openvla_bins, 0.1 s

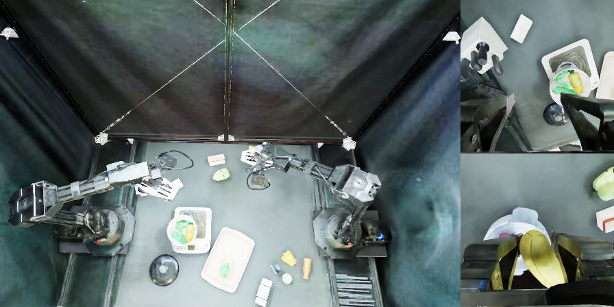R 109 41 1218, -11 26 96, -98 -20 -6, 33. L -248 153 1002, -1 44 90, 91 37 -17, 60. Camera 1217, 3 -43 -90

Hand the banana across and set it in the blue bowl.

133 125 138 125 126 129 0 128 128 128 128 128 128 253
